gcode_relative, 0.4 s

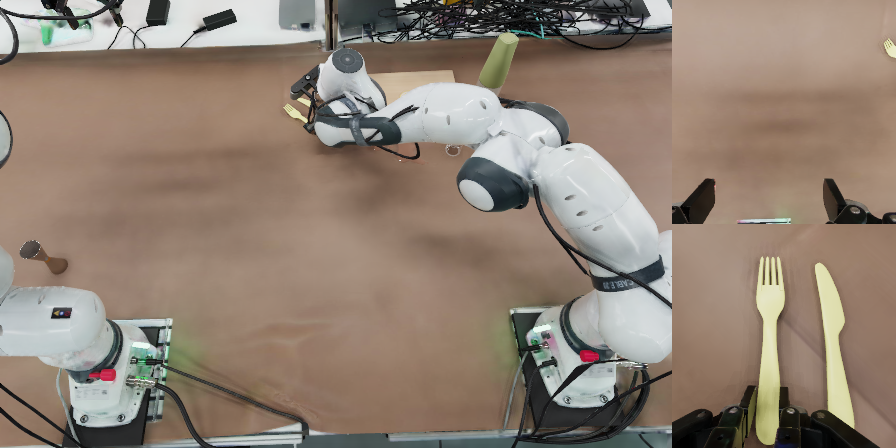R 630 42 20, 24 24 -94, 72 -70 0, 21. L 573 466 437, -17 -4 -98, 1 -100 4, 85. Camera -183 8 1036, 44 0 -90, -4 -100 -1

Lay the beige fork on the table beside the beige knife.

T1 G91 G1 X0.0 Y0.0 Z0.0 A0.0 B0.0 C0.0 S60.0
T2 G91 G1 X-8.4 Y6.4 Z-6.2 A0.0 B0.3 C0.5 S76.1
